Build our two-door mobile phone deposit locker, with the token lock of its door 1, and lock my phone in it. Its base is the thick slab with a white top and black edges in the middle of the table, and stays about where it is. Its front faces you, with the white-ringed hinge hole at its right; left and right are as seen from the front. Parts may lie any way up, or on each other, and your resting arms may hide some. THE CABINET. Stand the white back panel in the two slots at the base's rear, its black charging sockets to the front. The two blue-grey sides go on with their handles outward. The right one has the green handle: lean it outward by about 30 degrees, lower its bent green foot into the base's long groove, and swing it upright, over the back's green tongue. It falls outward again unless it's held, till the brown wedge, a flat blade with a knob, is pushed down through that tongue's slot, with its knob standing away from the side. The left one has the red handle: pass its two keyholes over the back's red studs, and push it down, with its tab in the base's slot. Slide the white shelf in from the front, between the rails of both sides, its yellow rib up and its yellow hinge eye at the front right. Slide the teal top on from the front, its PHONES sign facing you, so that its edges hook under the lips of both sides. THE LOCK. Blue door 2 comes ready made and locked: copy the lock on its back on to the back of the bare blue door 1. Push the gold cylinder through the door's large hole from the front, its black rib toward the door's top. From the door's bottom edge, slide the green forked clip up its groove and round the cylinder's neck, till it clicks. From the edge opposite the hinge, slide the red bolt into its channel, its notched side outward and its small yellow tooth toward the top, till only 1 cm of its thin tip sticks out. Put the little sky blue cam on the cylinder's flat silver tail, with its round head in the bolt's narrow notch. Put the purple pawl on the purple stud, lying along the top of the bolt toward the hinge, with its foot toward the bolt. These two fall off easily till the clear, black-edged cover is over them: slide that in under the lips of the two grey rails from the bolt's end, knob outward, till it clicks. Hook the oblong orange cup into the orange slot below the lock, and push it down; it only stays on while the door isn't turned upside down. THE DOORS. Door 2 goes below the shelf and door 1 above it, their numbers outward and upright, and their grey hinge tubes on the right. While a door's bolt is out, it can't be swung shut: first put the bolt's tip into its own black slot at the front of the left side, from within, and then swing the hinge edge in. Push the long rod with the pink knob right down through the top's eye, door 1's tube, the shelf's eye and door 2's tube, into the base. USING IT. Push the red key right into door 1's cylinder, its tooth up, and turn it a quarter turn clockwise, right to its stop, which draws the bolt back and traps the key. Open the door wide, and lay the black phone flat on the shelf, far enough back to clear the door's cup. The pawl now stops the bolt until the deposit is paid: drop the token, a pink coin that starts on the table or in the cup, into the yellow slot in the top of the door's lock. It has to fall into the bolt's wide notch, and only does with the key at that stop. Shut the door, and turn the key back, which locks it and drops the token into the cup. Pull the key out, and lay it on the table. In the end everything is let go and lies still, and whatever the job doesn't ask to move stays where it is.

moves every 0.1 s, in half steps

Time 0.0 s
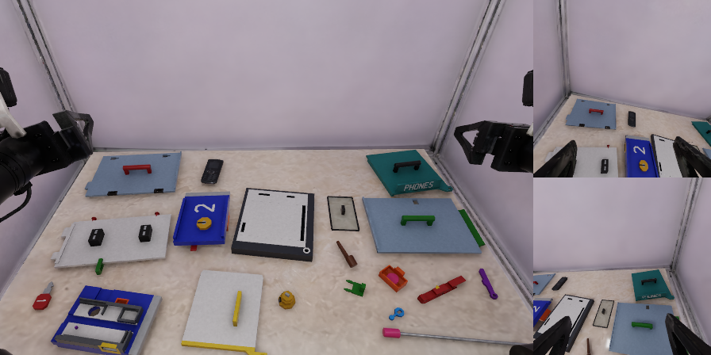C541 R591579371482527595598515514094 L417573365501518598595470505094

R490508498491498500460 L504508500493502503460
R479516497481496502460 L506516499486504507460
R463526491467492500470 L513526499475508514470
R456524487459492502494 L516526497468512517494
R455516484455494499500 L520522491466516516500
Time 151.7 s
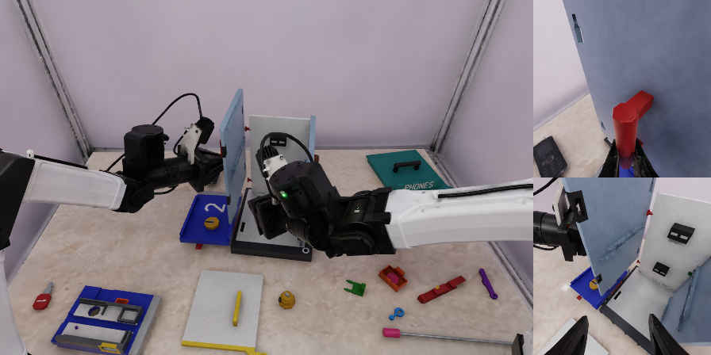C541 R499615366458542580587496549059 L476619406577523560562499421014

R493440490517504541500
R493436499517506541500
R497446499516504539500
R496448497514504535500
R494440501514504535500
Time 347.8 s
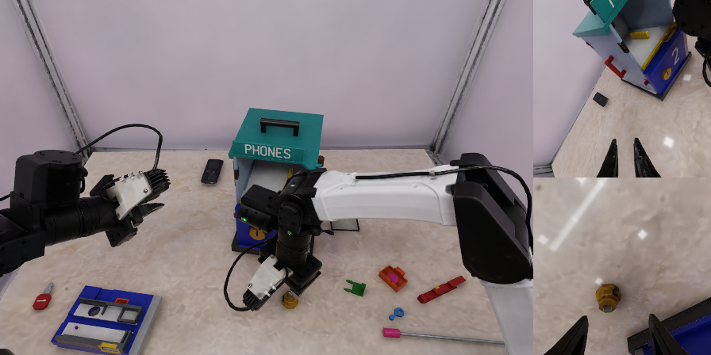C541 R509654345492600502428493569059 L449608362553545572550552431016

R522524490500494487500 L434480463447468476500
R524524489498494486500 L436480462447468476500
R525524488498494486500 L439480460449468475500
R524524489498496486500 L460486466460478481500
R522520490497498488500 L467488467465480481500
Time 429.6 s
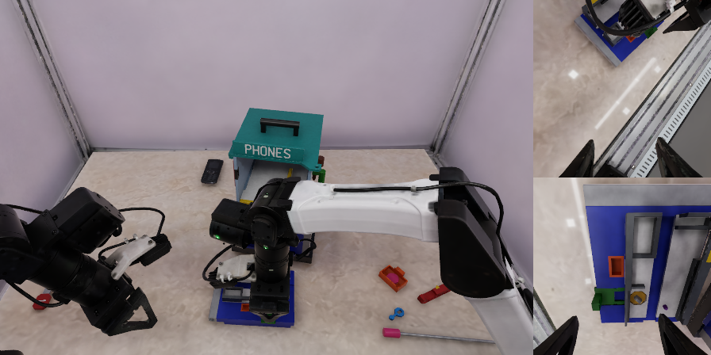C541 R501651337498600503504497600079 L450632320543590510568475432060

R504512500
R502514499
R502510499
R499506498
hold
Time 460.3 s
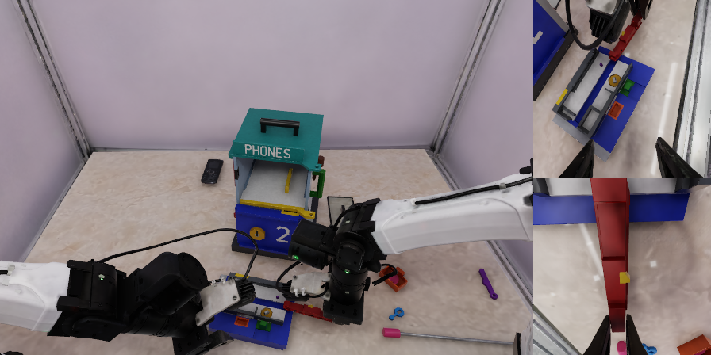C541 R534659331502600503523497597013 L481646324554578532533516407060

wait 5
R506500499
R513498499499498498500
R513498499
R519496498
R522496496498500496500
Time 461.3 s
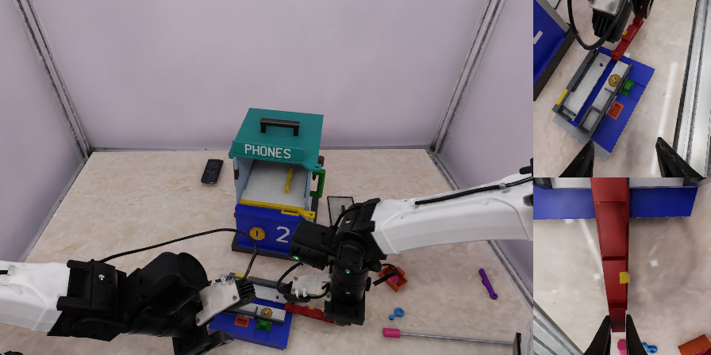C541 R535659331503600501522498598013 L481646324554578532533516407060

R521496497
R518492496498500490500
R515490495495498485500
R514488498496498482500
R505488502497500484500
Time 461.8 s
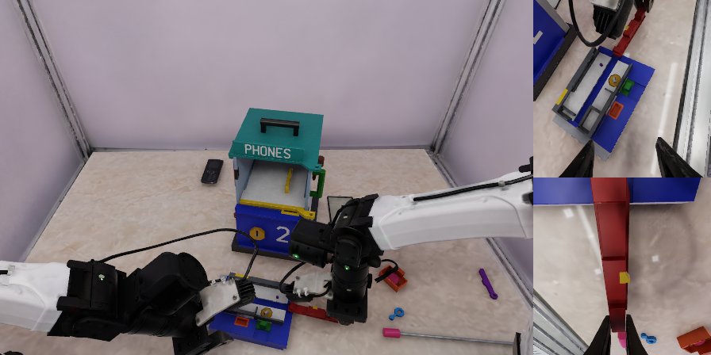C541 R537657330508600499522499598013 L481646324554578532533516407060

R507496501498500486500
R511500499499500489500
R509502500501500493500
R507502501
R504502503
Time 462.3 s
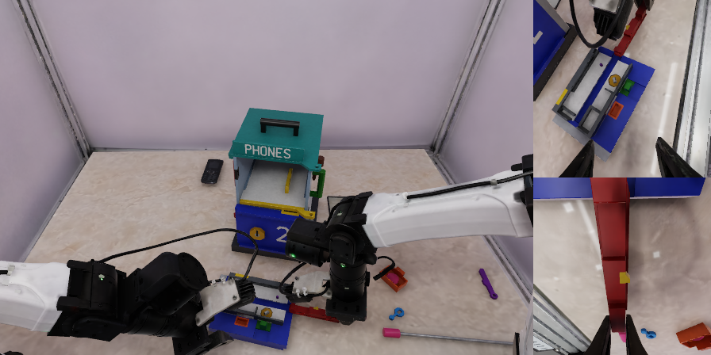C541 R537657330512599497522500598013 L481646324554578532533516407060

R504502503
R504502503
hold
hold
hold
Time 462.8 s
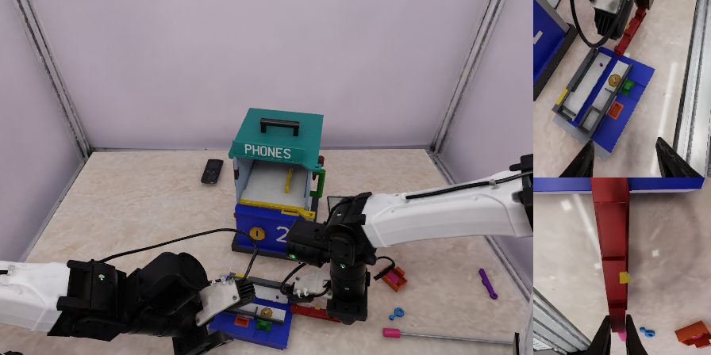C541 R538657330513599498521499598013 L481646324554578532533516407060

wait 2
R496502502
R495504503
R495504503
R495504503
R495504503
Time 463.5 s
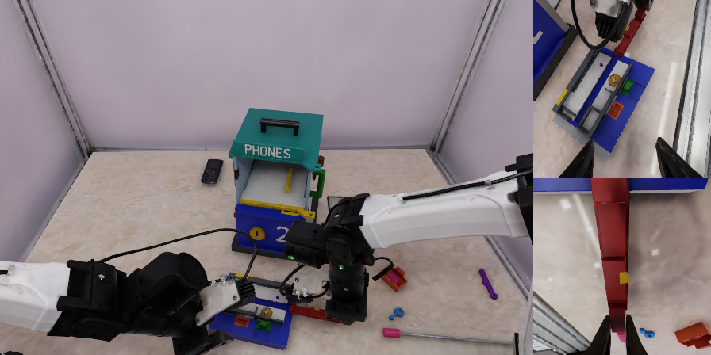C541 R538658330514599498521499598013 L481646324554578532533516407060

R495506503
R495506503
R495504503
R493502503
R493504503
R493502503
R493502503
R495502503
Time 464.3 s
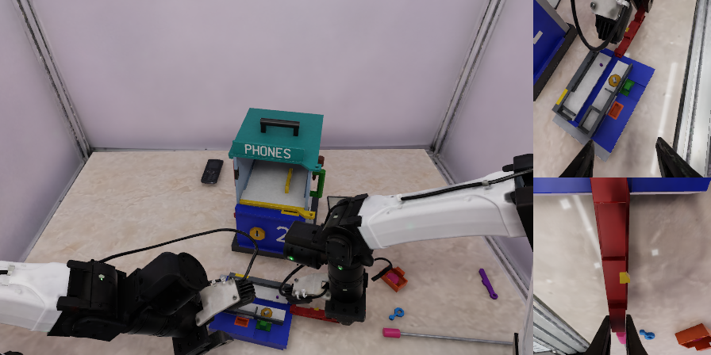C541 R537658330514599498521499598013 L481646324554578532533516407060

R496502502
hold
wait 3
R499500498
R496500500
R491500500
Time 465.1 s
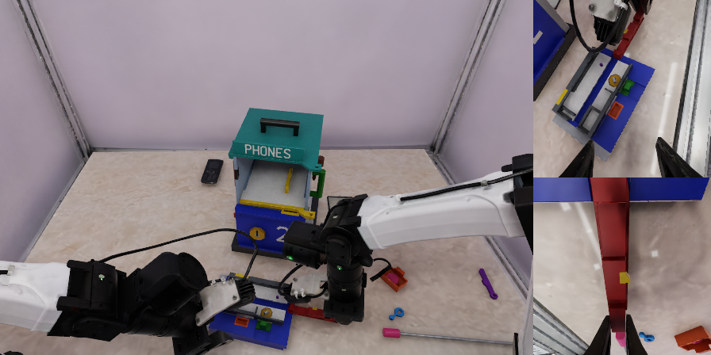C541 R537658331513599499521499598013 L481646324554578532533516407060

R489500501
R489500501
R489500501
R489498501
R489498501
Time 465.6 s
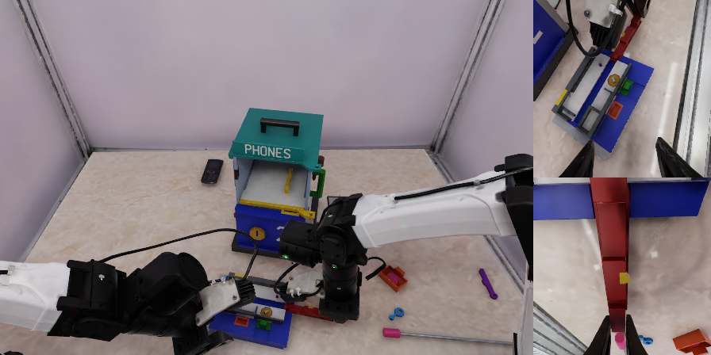C541 R535659332513599499521499598013 L481646324554578532533516407060

R490498498
R490498498
R494498496
R498498496
R502498495
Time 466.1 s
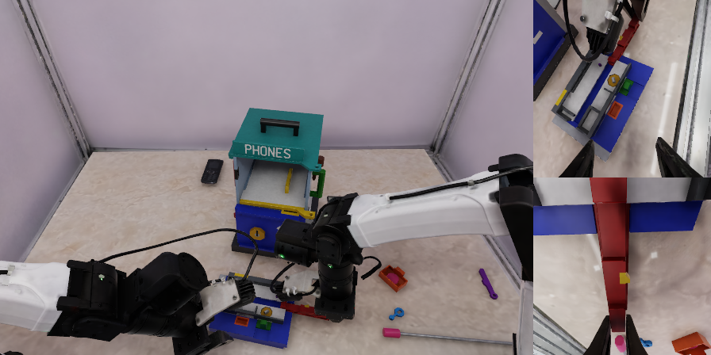C541 R533659332512599499521498598013 L481646324554578532533516407060

R502498495
R502498495
R502498495
R503498496
R503498496
hold
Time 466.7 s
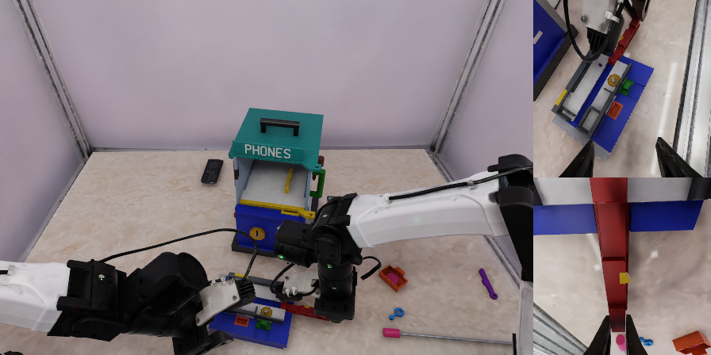C541 R533659332513599499522498598013 L481646324554578532533516407060

hold
hold
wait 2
R500500500501500502509
hold
hold
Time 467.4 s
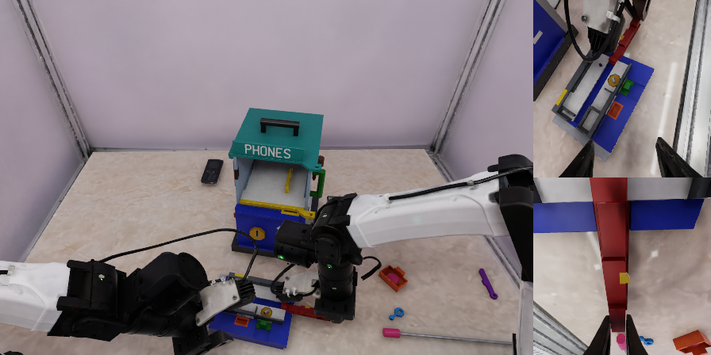C541 R533659332513599499522498598014 L481646324554578532533516407060

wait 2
R496500502
R493502503
R489502505
R486504507
R479504508
R476504509
R473502508
R473502508
R473500508
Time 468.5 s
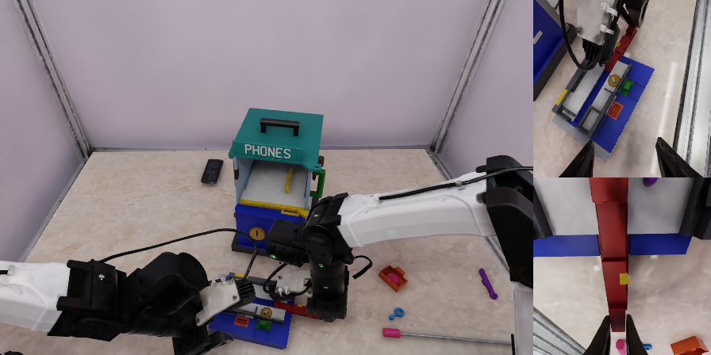C541 R529659333512599499521498598014 L481646324554578532533516407060

R475500507
R477500507
R478500506
R483500506
R483500506
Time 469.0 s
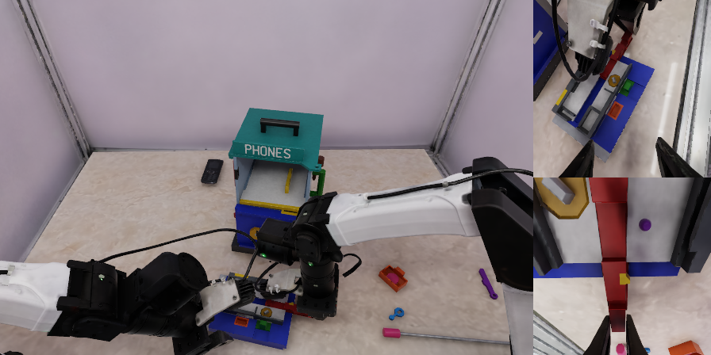C541 R525659333512599499521498598014 L481646324554578532533516407060

R483500506
R483500506
R486500504
R493500503
R496500502
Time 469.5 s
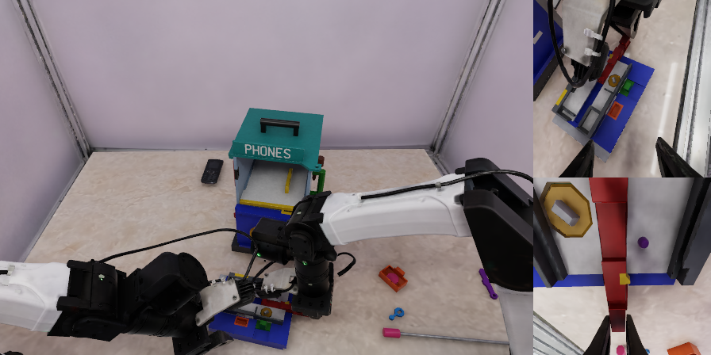C541 R523659334512599499521498598014 L481646324554578532533516407060

R497500504
R497500504
R497500504
hold
hold
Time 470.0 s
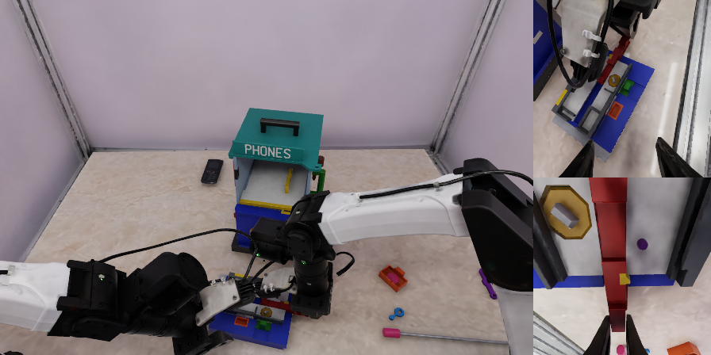C541 R523659334513599499521498598014 L481646324554578532533516407060

hold
hold
R491500504
R483500506
R475500507
R474500506
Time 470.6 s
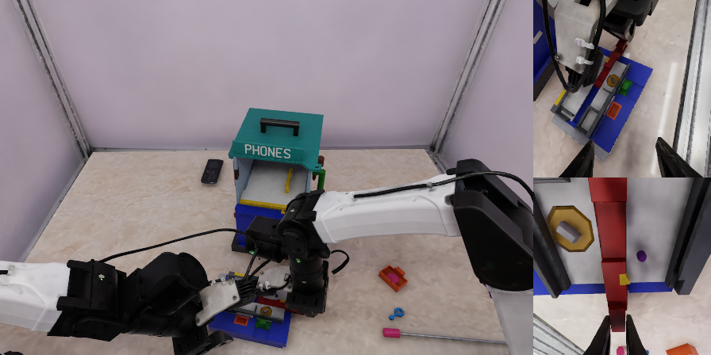C541 R521659335513599499522498598014 L481646324554578532533516407060

R473500504
R475500503
R475500503
R475500503
R480500500
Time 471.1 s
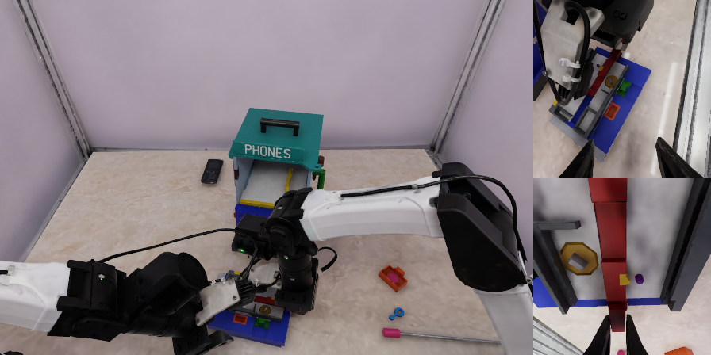C541 R516659336513599499522498597014 L481646324554578532533516407060

R484500499
R486500498
R484500499
R484500499
R487500500
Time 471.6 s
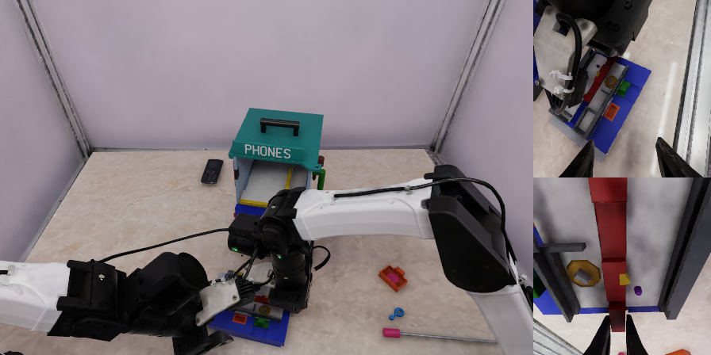C541 R513659337513599499523498597014 L481646324554578532533516407060

R488500499
R492500497
R494500496
R498500496
R498500496
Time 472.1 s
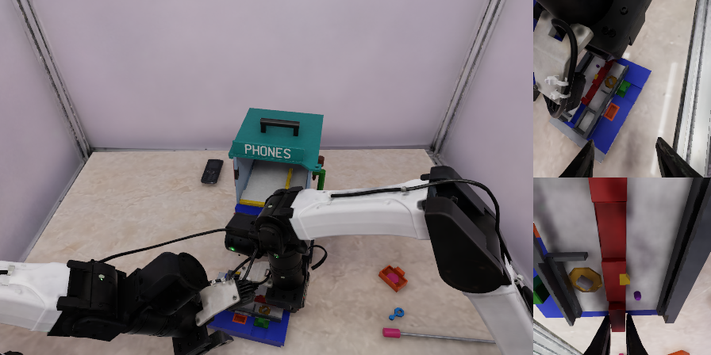C541 R512659337513599499523498597014 L481646324554578532533516407060

R498500496
R498500496
R498500496
R498500496
R498500496
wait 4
R500500500498498501514
R500500500498498501507
hold
hold
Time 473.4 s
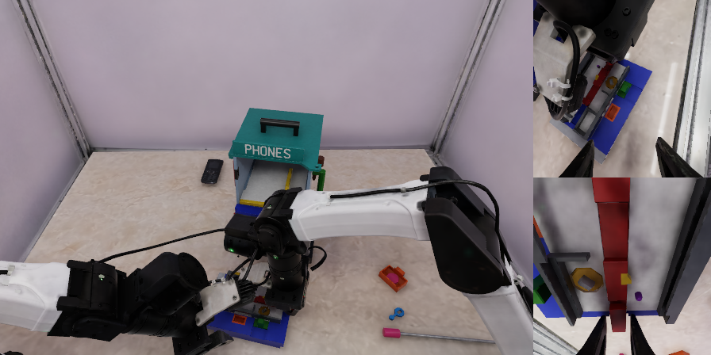C541 R512659337513599499522498598021 L481646324554578532533516407060

hold
hold
hold
hold
hold
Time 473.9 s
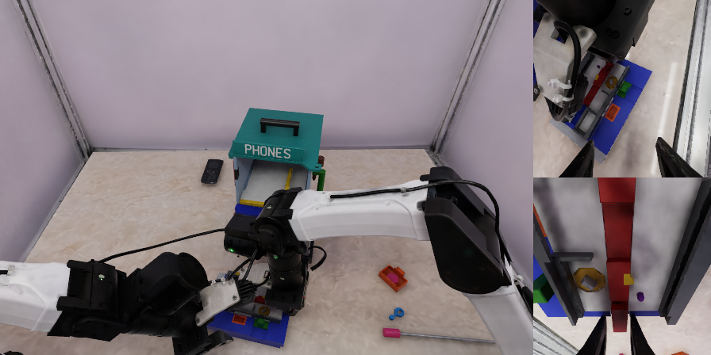C541 R512659336512599499521499598021 L481646324554578532533516407060

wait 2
R501492502
R501484502502502499500
R501472502
R504462503
R507446501502504499500
R513430499
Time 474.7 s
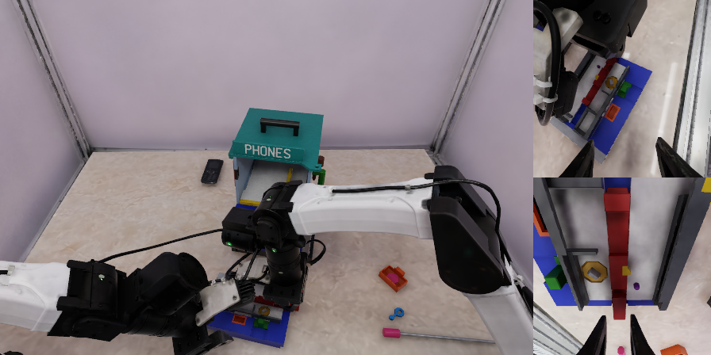C541 R511655337512599499521499598021 L481646324554578532533516407060

R538428487502518499500
R562430477503528501500
R564442477504530503500
R575450471504536505500
R578462472504542505500
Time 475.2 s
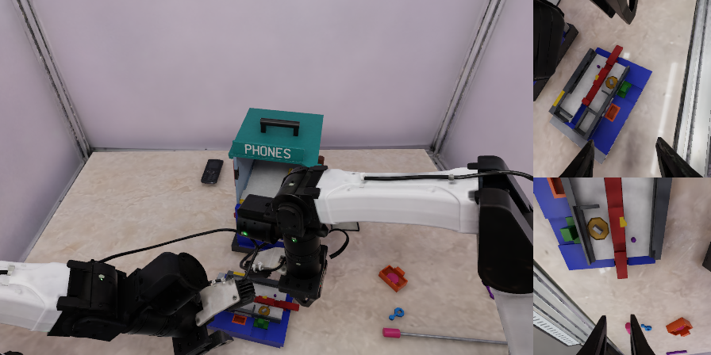C541 R520645333512599498531498595021 L481646324554578532533516407060

R575478476504542503500
R577478480505546506500
R574478483507552510500
R564484486504544509500
R565484487507548510518
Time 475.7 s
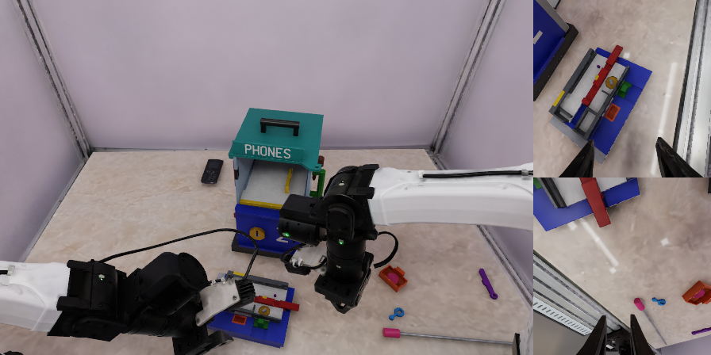C541 R534641329511599497552497585024 L481646324554578532533516407060

R565490487507552510518
R577498486506558508513
R579496489506562508500
R571498496507562510500
R567504497506564508500
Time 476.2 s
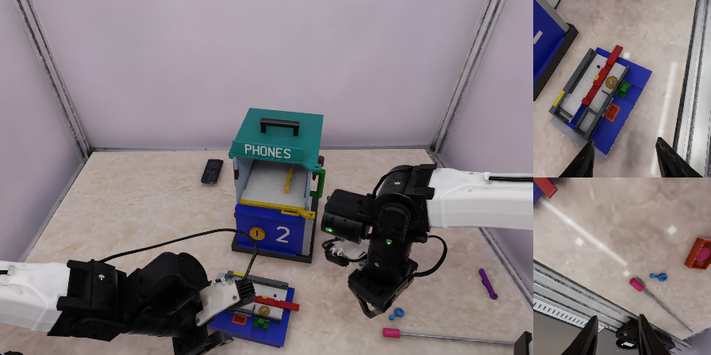C541 R548640326506600497576497566039 L481646324554578532533516407060

R560510501505564506500
R555512505505564506500
R549514510505562506500
R546516514507562506500
R542520518506562504500
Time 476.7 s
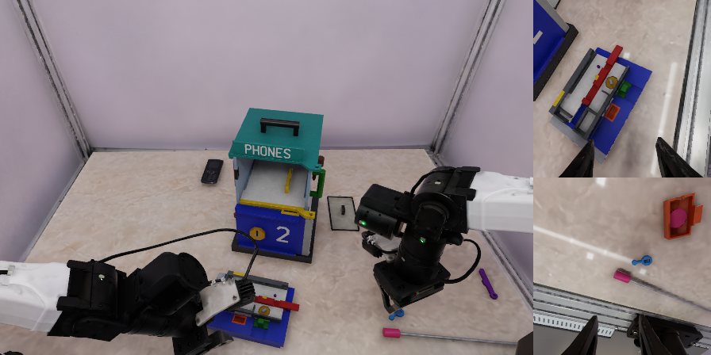C541 R558640328503600498593499536039 L481646324554578532533516407060

R539522522506562504500
R534528526505562502500
R532532531507562501500
R530536535507562501500
R529542537506562499500
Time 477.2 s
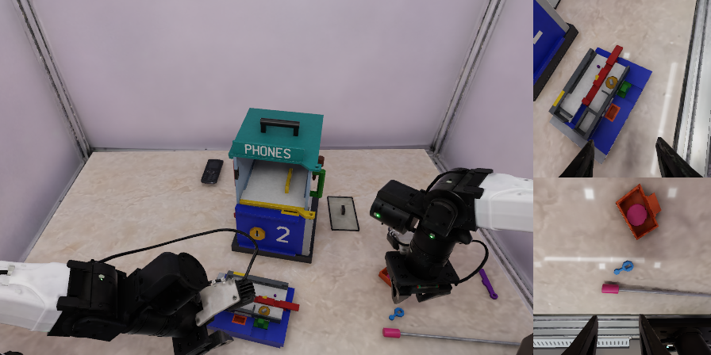C541 R564644333501600498600499502039 L481646324554578532533516407060

R524548533506552499500
R517550527505542497500
R514550520504532498500
R512540516505524497500
R511536510505518497500
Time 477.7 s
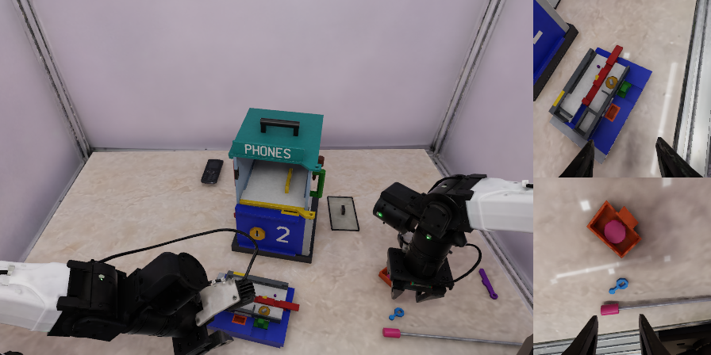C541 R566650337500600499598499482039 L481646324554578532533516407060

R510534507505512497500
R510536502503508496500
R512536501503508496500
R512536501503508496500
R513534500503508496500
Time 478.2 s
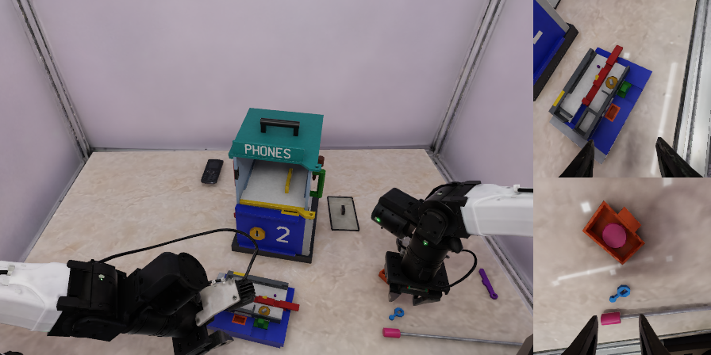C541 R566654338500600499598500481039 L481646324554578532533516407060

R513528500503508496500
R513522500503506496500
R513518500503506496500
R513516499502506495500
R514516498502506495500
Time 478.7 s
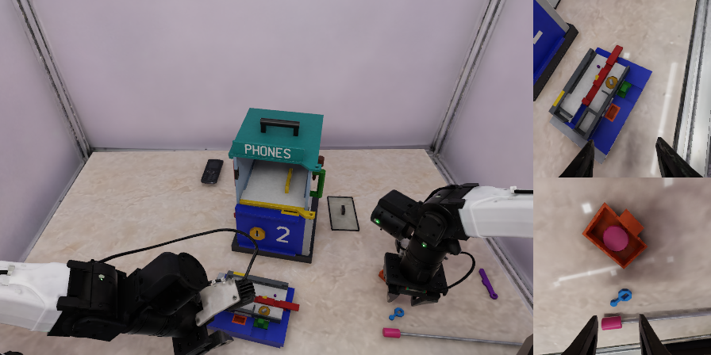C541 R565655338499600500598501480039 L481646324554578532533516407060

R516516497502506495500
R514514498502506495500
R509508500503504496500
R504502505
R502498504
